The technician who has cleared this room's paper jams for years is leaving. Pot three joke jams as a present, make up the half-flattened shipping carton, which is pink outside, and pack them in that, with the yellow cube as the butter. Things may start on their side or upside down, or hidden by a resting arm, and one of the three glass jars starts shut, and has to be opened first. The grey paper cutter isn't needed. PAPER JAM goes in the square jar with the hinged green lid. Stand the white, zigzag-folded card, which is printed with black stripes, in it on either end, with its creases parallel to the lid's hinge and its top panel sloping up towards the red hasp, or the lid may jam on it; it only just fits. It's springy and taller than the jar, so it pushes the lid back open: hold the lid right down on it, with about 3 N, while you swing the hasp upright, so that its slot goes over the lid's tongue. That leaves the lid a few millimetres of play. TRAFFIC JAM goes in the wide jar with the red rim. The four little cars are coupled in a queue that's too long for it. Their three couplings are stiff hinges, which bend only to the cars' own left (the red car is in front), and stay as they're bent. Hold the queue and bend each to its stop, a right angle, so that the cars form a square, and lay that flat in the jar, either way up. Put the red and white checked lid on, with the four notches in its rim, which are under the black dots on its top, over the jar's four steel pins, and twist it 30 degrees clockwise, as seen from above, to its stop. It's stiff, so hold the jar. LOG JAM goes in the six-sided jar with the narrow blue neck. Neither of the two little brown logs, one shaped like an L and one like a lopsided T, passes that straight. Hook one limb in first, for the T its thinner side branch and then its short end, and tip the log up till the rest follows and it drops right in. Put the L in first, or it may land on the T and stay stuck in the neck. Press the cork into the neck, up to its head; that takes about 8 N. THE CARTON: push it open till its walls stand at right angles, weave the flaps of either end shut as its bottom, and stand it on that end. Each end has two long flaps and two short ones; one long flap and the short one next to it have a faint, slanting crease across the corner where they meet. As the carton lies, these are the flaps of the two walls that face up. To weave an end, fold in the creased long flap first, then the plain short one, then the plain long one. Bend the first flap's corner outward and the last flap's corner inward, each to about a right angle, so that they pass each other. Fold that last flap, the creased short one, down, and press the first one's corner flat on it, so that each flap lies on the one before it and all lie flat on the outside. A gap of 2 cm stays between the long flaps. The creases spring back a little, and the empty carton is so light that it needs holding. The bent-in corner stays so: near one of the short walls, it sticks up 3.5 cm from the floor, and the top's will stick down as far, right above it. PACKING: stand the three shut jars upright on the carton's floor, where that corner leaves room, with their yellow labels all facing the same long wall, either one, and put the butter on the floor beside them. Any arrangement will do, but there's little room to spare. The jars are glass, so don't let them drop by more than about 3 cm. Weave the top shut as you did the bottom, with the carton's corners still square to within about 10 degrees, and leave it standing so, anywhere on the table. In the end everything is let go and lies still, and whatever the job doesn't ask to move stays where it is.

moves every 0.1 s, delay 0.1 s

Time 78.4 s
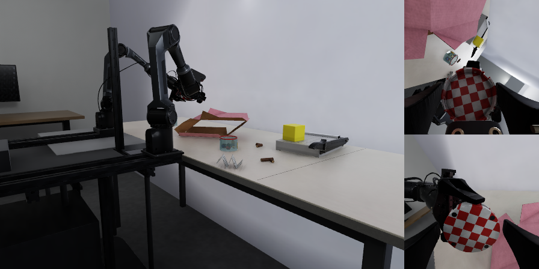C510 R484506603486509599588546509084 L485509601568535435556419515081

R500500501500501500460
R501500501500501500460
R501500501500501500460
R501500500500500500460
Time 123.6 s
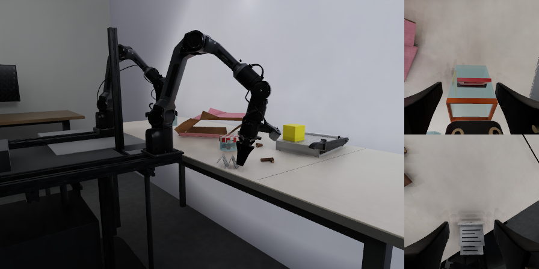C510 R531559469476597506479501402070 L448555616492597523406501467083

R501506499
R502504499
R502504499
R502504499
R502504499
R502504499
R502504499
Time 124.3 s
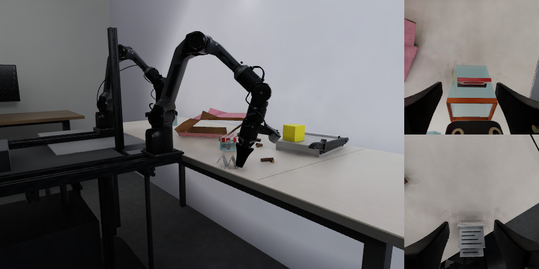C510 R531560469475597506479501402070 L448554616492597523406501467083

R502503499
R502501499
hold
hold
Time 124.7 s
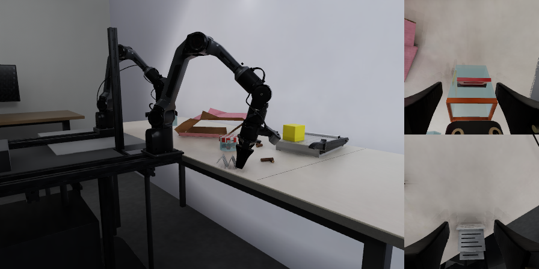C510 R532561469475597506478501402070 L448555616492597523406501467083

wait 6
R500500500500500500495
R500500500500500500495
R500500500500500500492
R500500500500500500492
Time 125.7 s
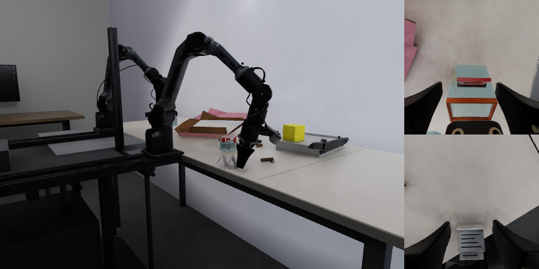C510 R532561469475597506478501402062 L448555616492597523406501467083

R500500500500500500492
R500500500500500500492
R500500501500500500492
R500500500500500500492
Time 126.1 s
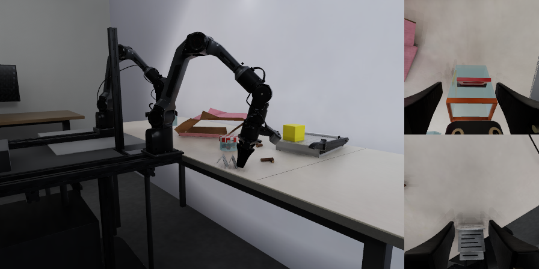C510 R532561469475597506478501402050 L448555616492597523406501467083

R500500500500500500492
R500500500500500500492
R500500500500500500492
R500500500500500500492
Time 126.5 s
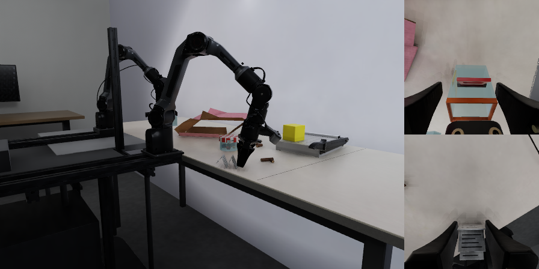C510 R532561469475597506478501402041 L448555616492597523406501467083

R500500500500500500495
R500500500500500500495
R500500500500500500506
hold
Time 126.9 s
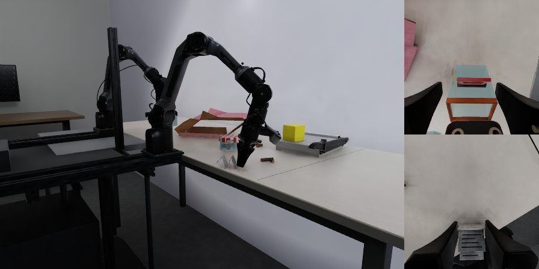C510 R532561469475597506478501402041 L448555616492597523406501467083

hold
hold
R500492503500499499500 L501492498
R500484505499498497500 L501484496
R501477514497494493500 L503474493
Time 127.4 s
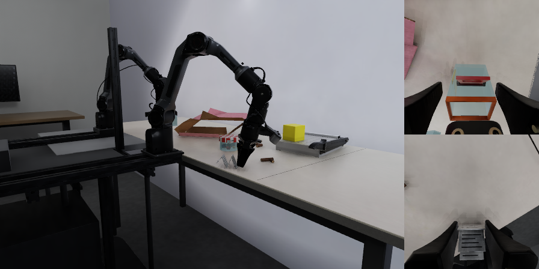C510 R532559469476597505479500402041 L447553616491597524406500466083

R500473522495491490500 L505467489
R501473530494488486500 L502463492498500496500
R504474532494486483500 L498463496497499492500
R505474533495485482500 L493461502496498488500
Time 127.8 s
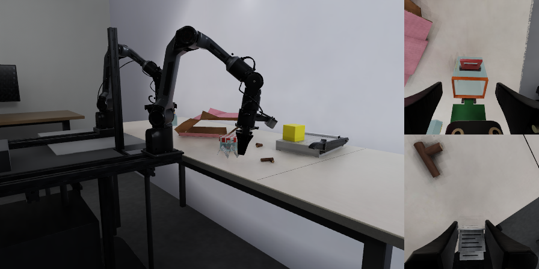C510 R533551478489599497491497400041 L448541615495597523406503465083

R506475533495485481500 L489461506495498486500
R506476534496485481500 L485464510496497486500
R506476535497485481500 L483467513496496487500
R506477536498484481500 L484476513497496490500
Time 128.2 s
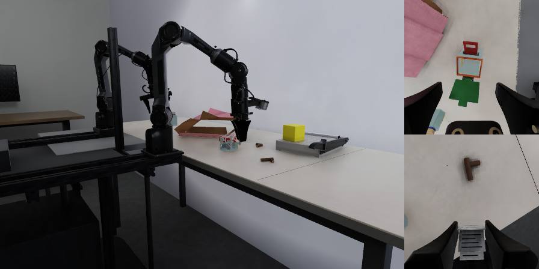C510 R535543489511599493508492401041 L443528617511598519409518462083

R506477536499484481500 L485483512498496492500
R506477537501484481500 L486491510498496495500
R506477538502484481500 L488495509499496497500
R504485525501490487500 L493498506499497498500
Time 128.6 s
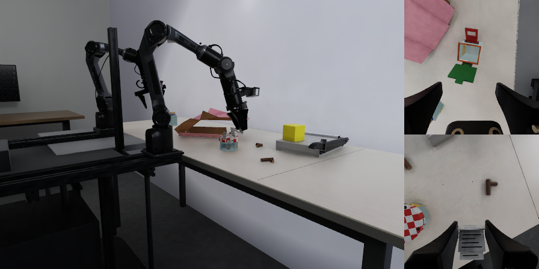C510 R538535502533594497525488404041 L438524622517597518412523458083

R503485526502490487500 L497499502
R502483530503488486500
R502485525502490488500
R502484528503489488500
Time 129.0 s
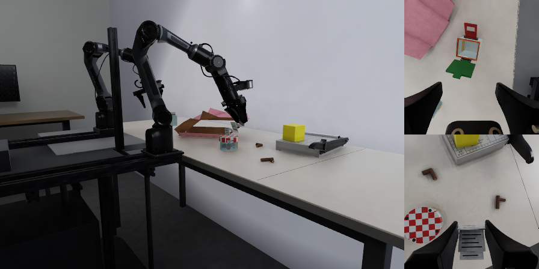C510 R539530511545589504535486407041 L437523622518597518413524457083

R501483532504488487500
R500486527504490488500
R500485530505489488500
R499483535505487488500
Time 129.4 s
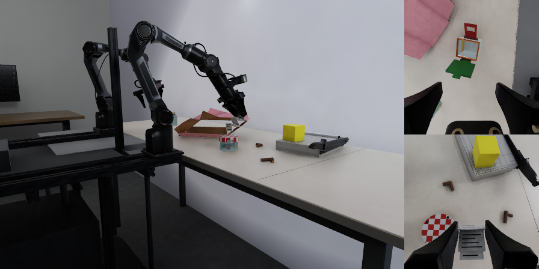C510 R539526520554583513544485411041 L437524622518597518413524457083

R499485531504488489500
R497484533505488489500
R494484536506487489500
R494485533506488490500
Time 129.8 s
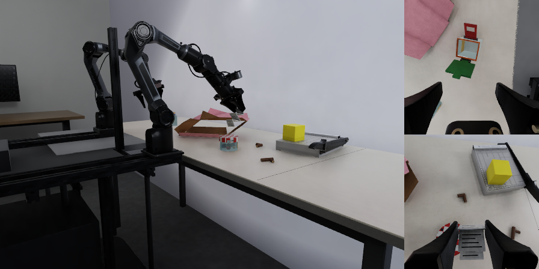C510 R538522532560576525554484418041 L437524622518597518413524457083

R491486535507487490500
R488486537507486491500
R488487534507487492500
R485488535507486492500
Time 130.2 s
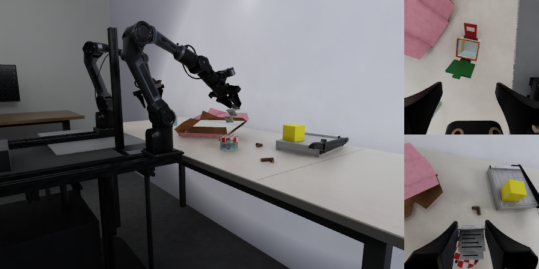C510 R535518544562568539565484426041 L437524622518597518413524457083

R481489536508485492500
R481490534507486493500
R477491533507486494500
R473492532508485494500
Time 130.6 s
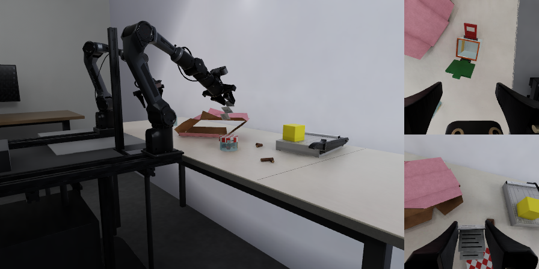C510 R529516555559561553575484436041 L437524622518597518413524457083

R473493530508486495500
R470494528508485495500
R467495528508485496500
R467495526508485496500
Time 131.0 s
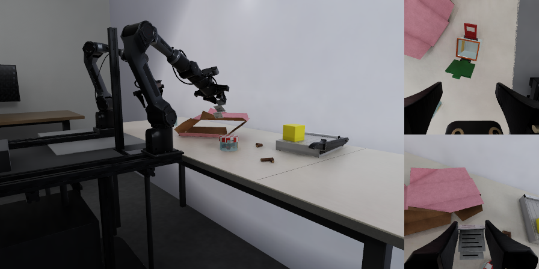C510 R519516565551555566584485448041 L437524622518597518413524457083

R466496524508485497500
R463496523508485497500
R463497521507485498500
R462497521507485499500
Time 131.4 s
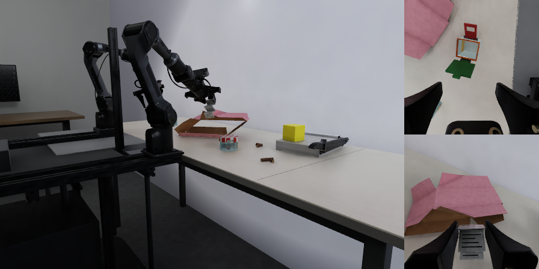C510 R507516573539549578592486463041 L437524622518597518413524457083

R461498520508485499500
R461498519508485500500
R461500519507484500500
R460501519506485502500
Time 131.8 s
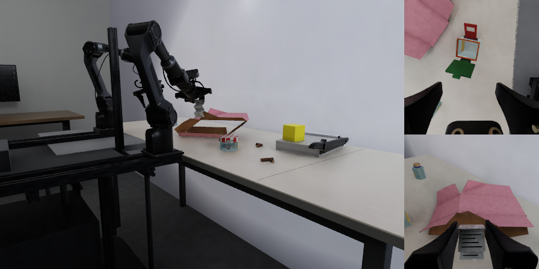C510 R495516580525543587597488478041 L437524622518597518413524457083

R459503519505484502500
R459503518505484502500
R459502519505484502500
R458502519505484503500
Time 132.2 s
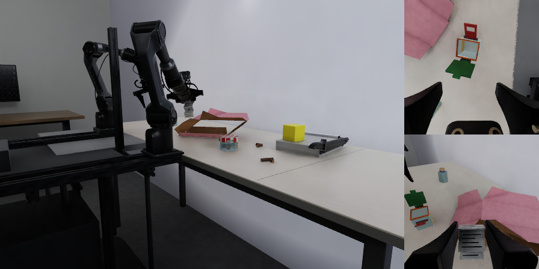C510 R481517586508540591599491495041 L437524622518597518413524457083

R472501513504490502500
R472499514504490502500
R468498517505489503500
R463497521506487504500
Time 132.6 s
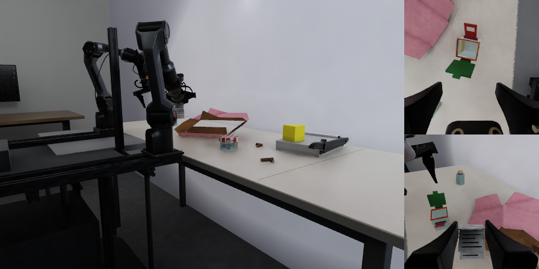C510 R470519591494538592599494509041 L437524622518597518413524457083

R472495517506490503500
R472494519506490503500
R470495521506489504500
R469495523506489504500
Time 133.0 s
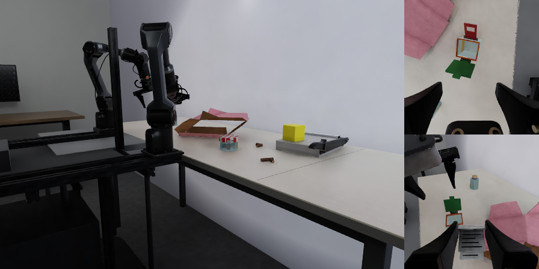C510 R460519597482534592598497520041 L437524622518597518413524457083

R474494518505491504500
R480495516505493503500
R484496515504495502500
R486496514504496502500
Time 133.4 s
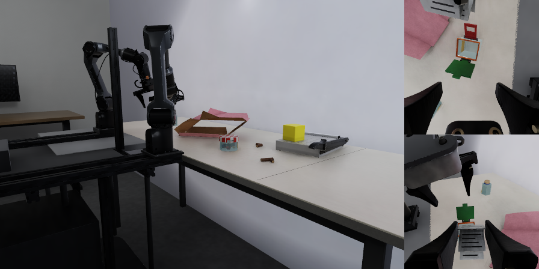C510 R453519603473530591596500529041 L437524622518597518413524457083

R489496512504496502500
R491496510504497502500
R493495508504498502500
R495497507503499501500
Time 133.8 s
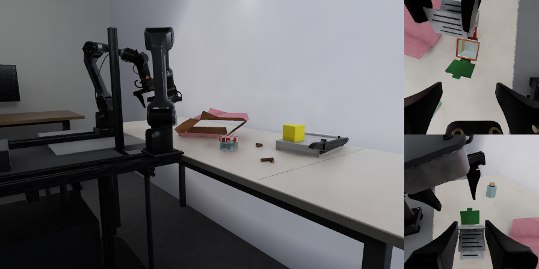C510 R450520606469528591595501532041 L437524622518597518413524457083

R496499507
R497500507
R498499506
R500497505
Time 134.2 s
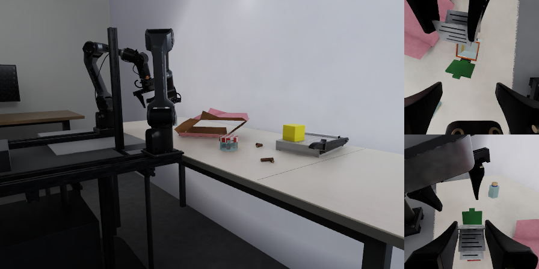C510 R448522607468528590594501533041 L437524622518597518413524457083

R500495503
R501494503
R501494502
R501494502
R500494502
R500495502
R501495502
R501495502
R501494502
R500494502
R500494502
R501495502
R501492503504500500500 L500498504498498499494
R502489503505500500500 L500496508495495498494
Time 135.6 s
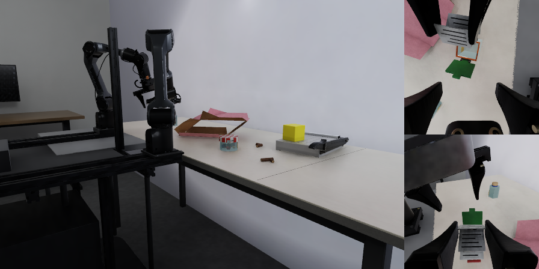C510 R448522608468528591594501533041 L437524623517597517414523455082

R502489503505500500500 L501494514491491497488
R501491502504500500500 L502492517488488495488
R501495501502501500500 L503493521486486494488
R501499500500501500500 L505495522486485494488
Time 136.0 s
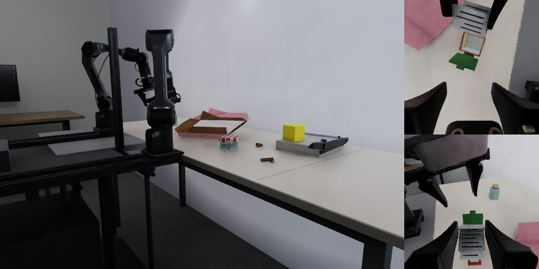C510 R448521608467526591594501533041 L436522629518598508422519440066

R499499505 L509505519484486496488
R498499510 L512515516482488498488
R497499515 L513525507480492501488
R497500515 L512528501481495501488
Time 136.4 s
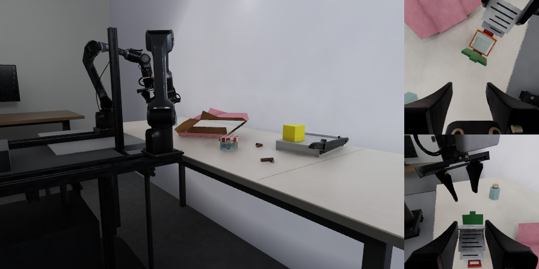C510 R447521611468527591594501533041 L437526635519598491434506425048

R499499512 L510523497485498500488
R499499511 L507520495487499500488
R499499510 L504519494489499500488
R499498509 L502518494490499501488
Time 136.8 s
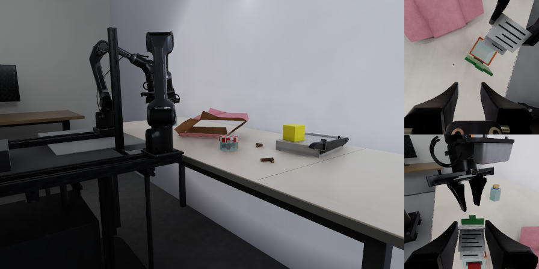C510 R446522614468527591594501533041 L440532633520595476437494423030

R500498508 L502517494491499501488
R500498507 L501515495492499501488
R500498507 L501514495493499500488
R500498507 L500513495494499500490
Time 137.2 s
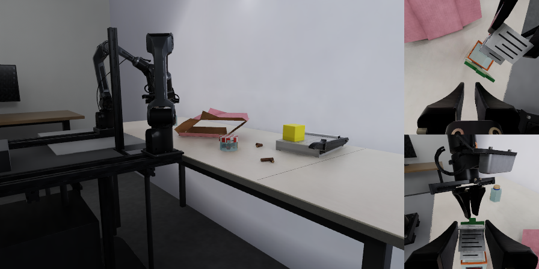C510 R445522616468527591594501533041 L441536632520593468438486423012

R500498507 L500513495494499500493
R500498505 L500511496495499501495
R500498503 L499509497497500501500
R501498502 L499507498
